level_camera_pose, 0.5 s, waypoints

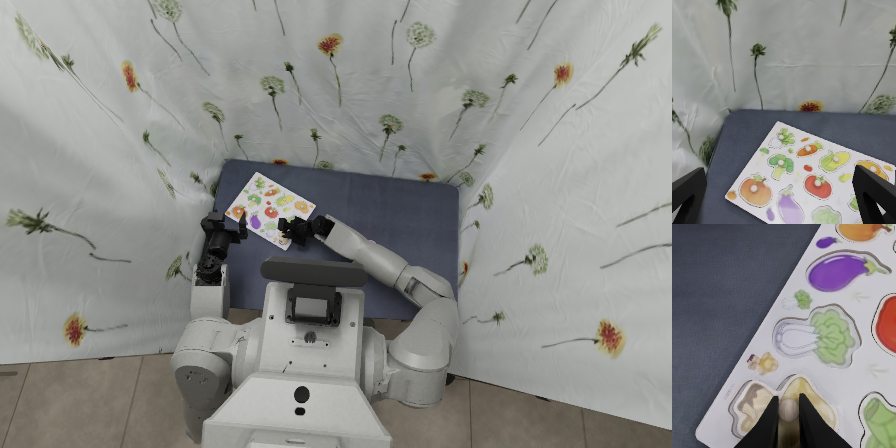R -180 1343 405, -75 66 6, 9 1 100, 13. L -325 1090 396, 8 35 93, 100 0 -9, 89. Camera 1371, 2 95 32, 100 -2 0
R455836351425566506509501600013 L419772349508535593600500491089

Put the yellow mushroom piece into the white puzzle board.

R455836350425566506509502600007 L419772349508535593600500492089
